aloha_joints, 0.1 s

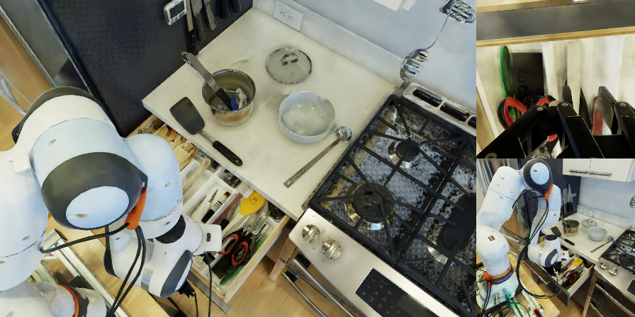R joints 3 35 -24 -160 -37 207 21, 331 -83 -53, 15 0 -99, 5 100 0, 31. Camera 232 -321 979, 34 31 -89, 68 -74 0
[0.048, 0.618, -0.423, -2.790, -0.648, 3.610, 0.373, 0.36]

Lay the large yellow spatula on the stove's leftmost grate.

[0.048, 0.631, -0.419, -2.779, -0.644, 3.613, 0.376, 0.36]
